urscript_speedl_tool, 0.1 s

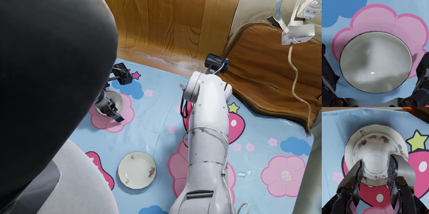R 156 893 458, 17 90 40, 92 -1 -39, 37. L -160 933 458, 29 94 18, 54 0 -84, 120. Camera 950, 0 90 43, 100 0 0

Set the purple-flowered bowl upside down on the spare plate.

speedl(in_tool([0.003, -0.007, -0.004, 0.00, 0.00, 0.00]), a=5) # right
rq_move(255) # right
speedl(in_tool([0.000, 0.006, 0.003, -0.01, 0.02, 0.03]), a=5) # left
rq_move(2) # left
